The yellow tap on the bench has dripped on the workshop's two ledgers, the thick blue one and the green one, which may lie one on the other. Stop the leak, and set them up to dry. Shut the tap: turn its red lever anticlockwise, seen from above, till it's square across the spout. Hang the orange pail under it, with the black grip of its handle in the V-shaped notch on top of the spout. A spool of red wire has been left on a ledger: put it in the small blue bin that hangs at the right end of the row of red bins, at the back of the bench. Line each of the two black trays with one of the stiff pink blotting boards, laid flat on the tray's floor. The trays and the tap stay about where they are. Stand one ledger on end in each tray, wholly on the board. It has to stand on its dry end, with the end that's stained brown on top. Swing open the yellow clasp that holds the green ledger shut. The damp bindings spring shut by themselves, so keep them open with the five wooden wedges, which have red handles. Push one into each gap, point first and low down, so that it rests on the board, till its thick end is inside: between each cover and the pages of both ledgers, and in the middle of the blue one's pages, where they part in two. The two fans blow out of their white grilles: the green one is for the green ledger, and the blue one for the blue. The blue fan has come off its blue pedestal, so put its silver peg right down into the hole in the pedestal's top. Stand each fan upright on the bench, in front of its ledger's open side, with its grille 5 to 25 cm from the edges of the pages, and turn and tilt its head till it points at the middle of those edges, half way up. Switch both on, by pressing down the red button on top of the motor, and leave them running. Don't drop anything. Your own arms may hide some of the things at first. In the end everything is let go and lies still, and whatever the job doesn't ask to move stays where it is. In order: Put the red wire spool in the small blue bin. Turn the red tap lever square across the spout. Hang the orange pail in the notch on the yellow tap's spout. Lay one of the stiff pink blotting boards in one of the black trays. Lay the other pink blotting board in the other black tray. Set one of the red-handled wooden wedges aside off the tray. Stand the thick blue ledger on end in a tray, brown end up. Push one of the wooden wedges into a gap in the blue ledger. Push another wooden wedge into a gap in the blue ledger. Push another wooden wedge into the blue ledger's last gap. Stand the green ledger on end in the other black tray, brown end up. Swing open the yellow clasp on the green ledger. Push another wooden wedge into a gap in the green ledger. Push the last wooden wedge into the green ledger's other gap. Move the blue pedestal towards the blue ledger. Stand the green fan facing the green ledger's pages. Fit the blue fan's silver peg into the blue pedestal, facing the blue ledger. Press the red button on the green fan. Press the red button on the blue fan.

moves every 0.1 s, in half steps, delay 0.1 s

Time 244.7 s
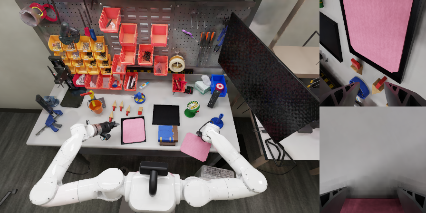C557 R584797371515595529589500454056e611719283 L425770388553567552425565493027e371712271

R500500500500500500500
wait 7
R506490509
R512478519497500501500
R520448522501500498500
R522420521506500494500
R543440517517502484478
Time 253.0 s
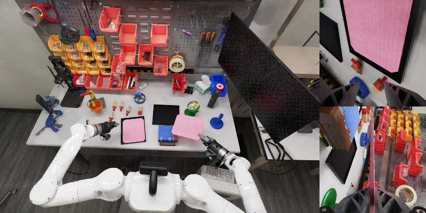C557 R562754365433517572480402505004e601710239 L425770388553567552425565493027e371712271

R419490605496482479497
R420490603496482479497
R421490604498482480497
R420488606497482482497
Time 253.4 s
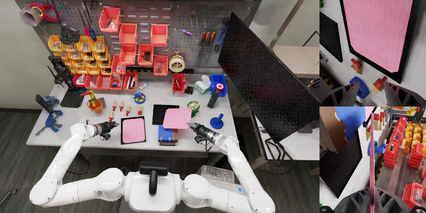C557 R546755385428532562464407506004e610718261 L425770388553567552425565493027e371712271

R421488609497484482497
R428506597499486483497
R435526587499486486497
R457536563497490489497e473538589
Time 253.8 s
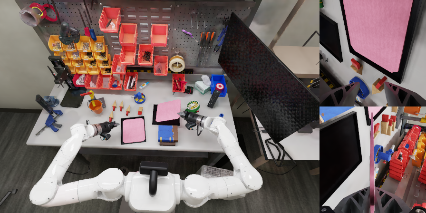C557 R531757405427544553451413504004e610728288 L425770388553567552425565493027e371712271

R472532541499494494497e476530558
R489516521
R493504507
R497498501
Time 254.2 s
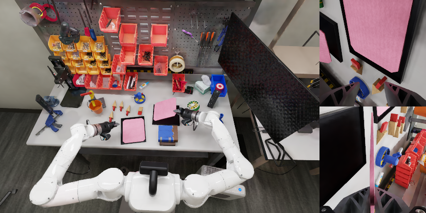C557 R526762412427547550447415503004e606732300 L425770388553567552425565493027e371712271

R497498501
R496498500
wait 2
R499518502
R501538503
R504550500
R503544499
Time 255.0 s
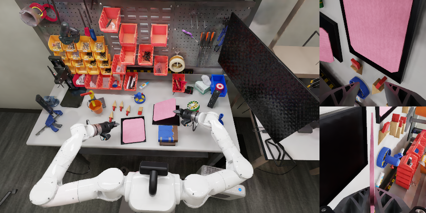C557 R526766413427547550447415502004e606734300 L425770388553567552425565493027e371712271

R504536500498500496525
R507532500499500494525
R513534498499500490518
R515542498498500485500
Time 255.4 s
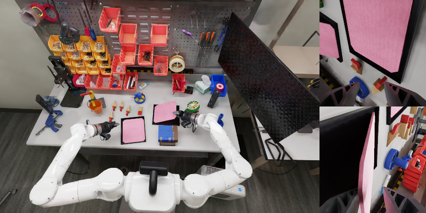C557 R527772413428548549446416502024e606735300 L425770388553567552425565493027e371712271

R515544498497500482500
R513542498498500480500
R512540500499500478500
R510540499499500478500
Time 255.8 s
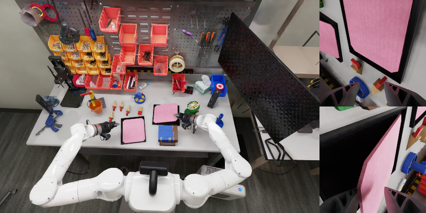C557 R530781413434557549436423503027e605735301 L425770388553567552425565493027e371712271

R513538498500500481500
R515536498499500483500
R520522498499500490500
R522508499
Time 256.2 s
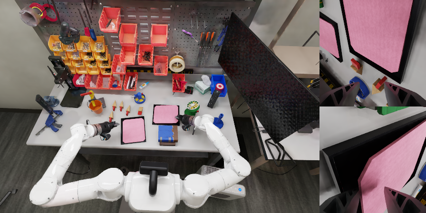C557 R533789412443567548425434504027e605736302 L425770388553567552425565493027e371712271

R529500499
R531498500
R519498500
R509498501
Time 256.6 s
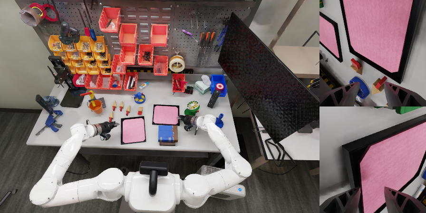C557 R537790412443567548425434504027e605735301 L425770388553567552425565493027e371712271

R503498502
R503498502
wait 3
R506474499 L497498512496492495518
R510450499 L492498524494484491518
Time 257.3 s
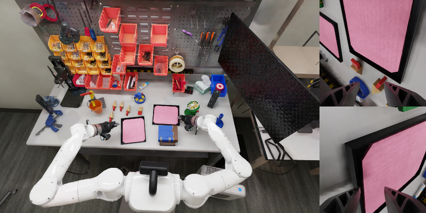C557 R538789412444567548425434504027e606735300 L425770388553567552425566491031e371712271

R512424503 L489496540490472486510
R513414501 L485496552485464482500
R508422503 L486494557485462479500
R503436502 L484494561485460479500
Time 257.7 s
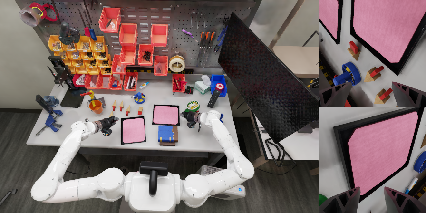C557 R541775412444567548425434504027e606731300 L423769396548566558437572471044e371714276

R500468500 L487496560485460479500
R499486502 L489496556485460479500
L491498553485460479500
L493496552485460479500
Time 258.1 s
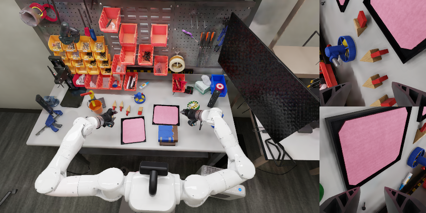C557 R541769412444567549425434504027e607729300 L420768407541566563458575449044e370716283

L497496550485460479500
L498496548485458479500
L500500545485460479500
L504500543485460479500
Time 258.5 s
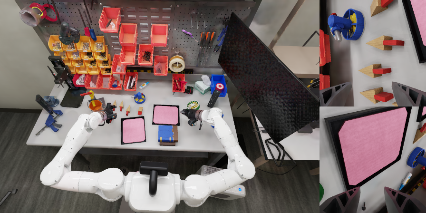C557 R541769412444567549425434504027e607729300 L418769418530569566492571430044e371721293

L507502537485460479500
L517502534486460477500
L524504526486460477500
Re500488500 L530506521485460479500
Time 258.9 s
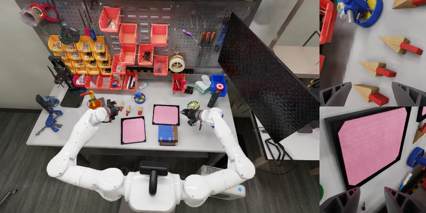C557 R541769412444567549425434504027e607729300 L418770424521572566521563425044e373724302

Re501488498 L535506515485460479500
L540506511487462480500
L536504506489470484500
L532506501492476486500e511472528
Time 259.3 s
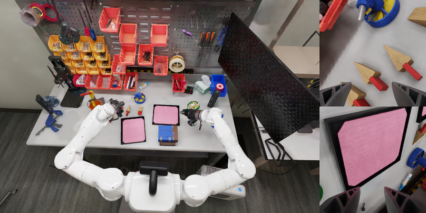C557 R541769412444567548425434503027e607728300 L425772427512577563554548430044e378727313

L528508501491478488500e506428518
L517506499491478492500
L517502499491474492500
L524504496492474490500
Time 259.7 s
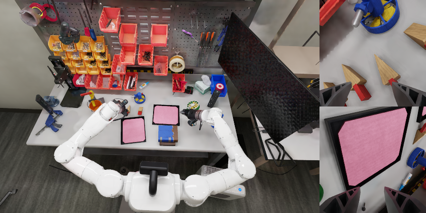C557 R541769412444567548425434504027e607728300 L431774427512579560567538436044e379719317

L529504495492474490500
L537508490488474488500
L542508489490472486500
L545506488491470485500
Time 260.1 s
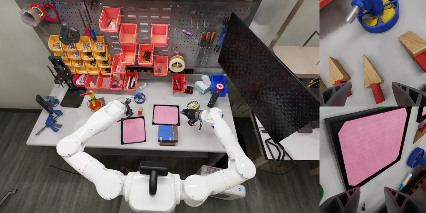C557 R541769412444567548425434504027e607728300 L438775424507583555583526451044e384710323

L556512478487466483500e536466534
L563514473485462482500e542458535
Re500488500 L558510475486462484500
Re500488500 L558510475486466484500
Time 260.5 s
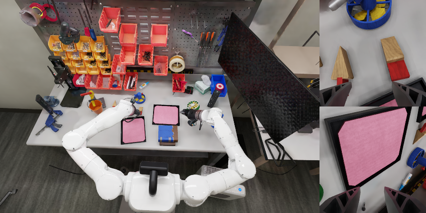C557 R541769412444567548425434504027e607728300 L450778419505588548596509473044e391706330

L547508482488474488500
L533506488494482491500
L515502495498490496500
L506500499
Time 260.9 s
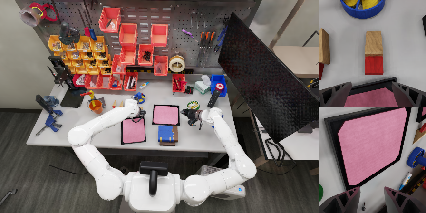C557 R541769412444567549425434504027e607727300 L458780416504590543599500489044e396703334

hold
hold
hold
hold
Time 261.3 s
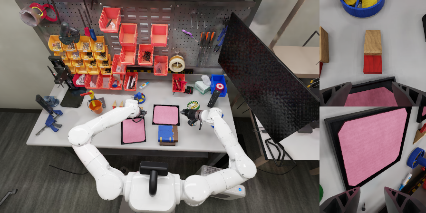C557 R541769412444567548425434504027e607726300 L459780416504591542600500490044e397703335

L501518510
L502536520
L501554524
L500560526
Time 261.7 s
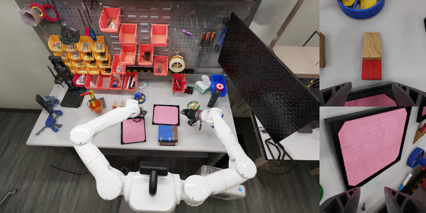C557 R541769412444567548425434504027e607726300 L459784419504590543599500490044e398705336

L499552521
L501540514
L500520507498500499460
L499510502500500500460
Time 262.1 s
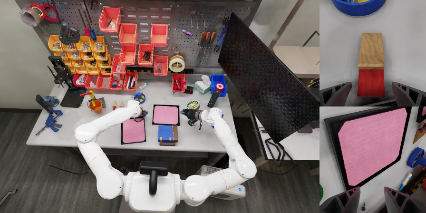C557 R541769412444567548425434504027e607726300 L460792423504590543600500490044e401708339

L497502501500500500469
L499502497500500500471
L499502497500500500471
L499502497500500500471
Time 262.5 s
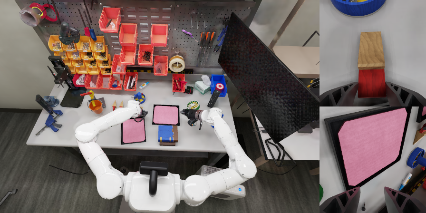C557 R541769412444567548425434504027e607726300 L460792423505590543600500490030e401708339

hold
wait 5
L498478499
L498456499
L479442499511506505490
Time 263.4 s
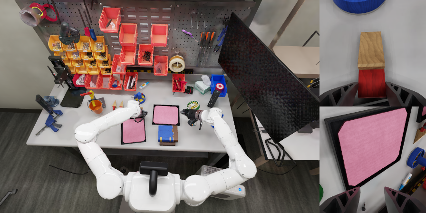C557 R541769412444567548425434504027e607726300 L460792422504591542600500490030e401708339

L464440494523510509490
L442456480532516513490
L431466474537520516490
L422472466537520516490
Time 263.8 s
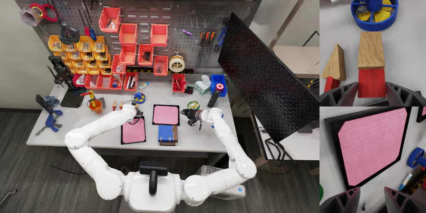C557 R541769412444567548425434504027e607726300 L449781421501582557598511483030e390707328

L425470465540522515490e421552385
L431474467535518515490e435554385
L437482468529516513490
L441480473527516517490
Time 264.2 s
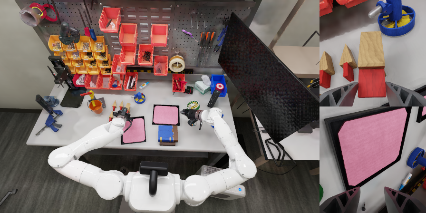C557 R541769412444567548425434504027e607726300 L435776416501566575593526476030e376715309

L432484472526512519490
L434484473523510519490
L429484475522510521490
L423482476522508525490
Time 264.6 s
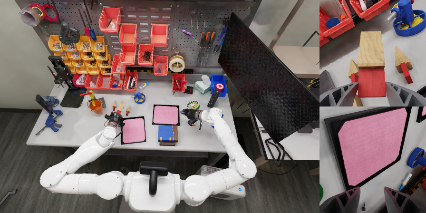C557 R541769412444567548425434504027e607726300 L422771411502549587586544473030e370723287

L415484474520506529490
L407482471518504535490
L397478469519502542490
L400482457519498545490e520470423
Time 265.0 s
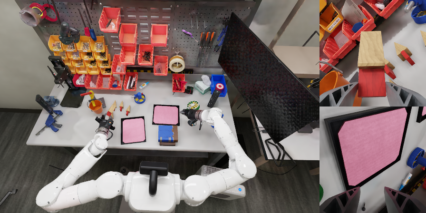C557 R541769412444567548425434504027e607726300 L405767406498535594572565477030e372726267

L399488447519494545490e521462431
L412500429518492544490
L419506417519488542490
L432528404511480540490
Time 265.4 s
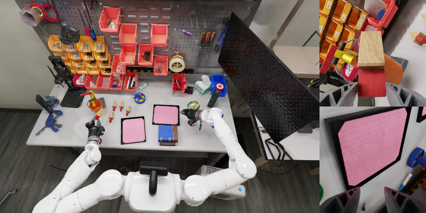C557 R541769412444567548425434504027e607726300 L384762394485514598543590493030e377720252

L445544398507474537490
L467564397501468533490e493494515
L478582399492464528490e481516535
L493582409490468524490
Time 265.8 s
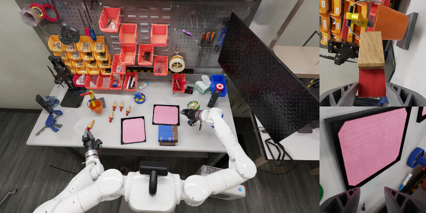C557 R541769412444567548425434504027e607726300 L373770373462503592517598504030e378719249

L492574418491470523490
L495558440494476517490
L496542460495484511490
L498518485499492506490
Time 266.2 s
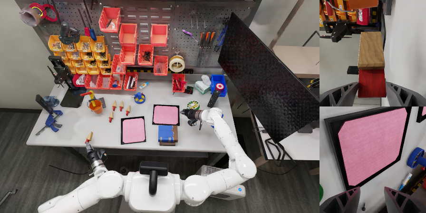C557 R541769412444567548425434504027e607726300 L371783358445501584503600500030e376728253

L498506496e509518485
L498496503e508510486
L496498500
L497498501
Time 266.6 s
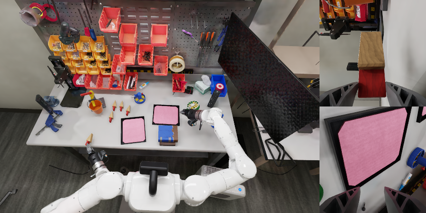C557 R541769412444567548425434504027e607726300 L371785356442501582501600499030e378732251

L496498502
hold
hold
hold
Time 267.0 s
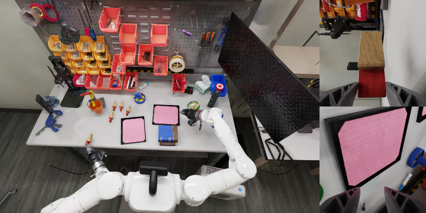C557 R541769412444567548425434504027e607726300 L371785356442500582500600500030e378732251

hold
L502512504
L504528505497498501490
L506536506496498502490
L506536506496498502490e514540492
L503528502e517532484
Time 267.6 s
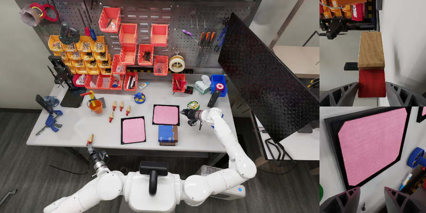C557 R541769412444567548425434504027e607726300 L371789357441501581499600498030e378737252

L499520497
L500510500500500500514
L500506500500500500509
L501502498498500499507
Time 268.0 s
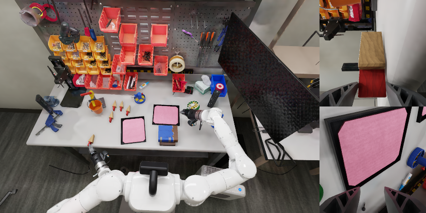C557 R541769412444567548425434504027e607726300 L372793358441501581498600498030e380741251

L499508497
L501508498
L501506498
L499506497
